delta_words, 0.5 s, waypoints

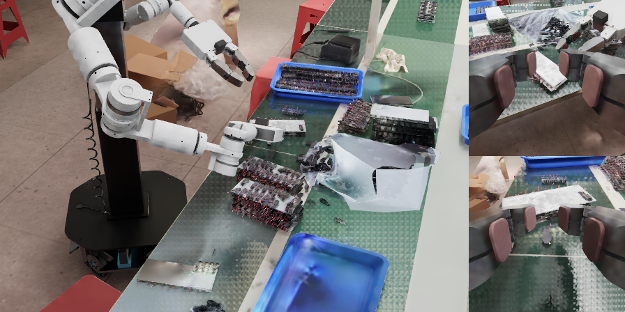R 129 1078 1746, 29 49 82, 94 3 -35, 43. L 41 958 1902, 67 46 -58, -67 4 -74, 47. Base. Camera 1131, 0 56 83, 100 0 0

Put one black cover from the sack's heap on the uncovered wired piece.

R right 9 up 27 near 10 tipaway 2 cw 11 tipright 1 close 1 L tipaway 0 open 1 B500500500
